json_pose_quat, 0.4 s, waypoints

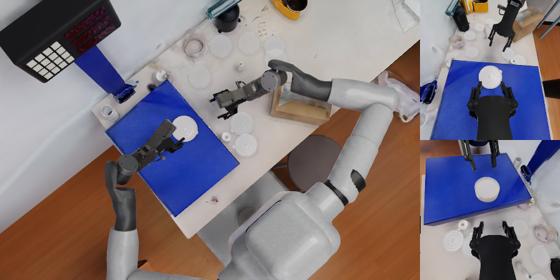R 430 -155 136, 29 64 -71, 95 -28 14, 56. L 451 16 179, 4 -71 -70, -100 -6 0, 55. Camera 237 57 1544, 9 -8 -99, -66 -75 0
{"right": {"position": [0.430, -0.155, 0.136], "rotation": [0.174, -0.726, -0.573, -0.339], "gripper": 0.056}, "left": {"position": [0.451, 0.016, 0.179], "rotation": [0.265, 0.672, -0.632, 0.281], "gripper": 0.055}}

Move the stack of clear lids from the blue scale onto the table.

{"right": {"position": [0.426, -0.087, 0.153], "rotation": [0.167, -0.737, -0.557, -0.345], "gripper": 0.055}, "left": {"position": [0.458, 0.066, 0.153], "rotation": [0.272, 0.657, -0.648, 0.274]}}
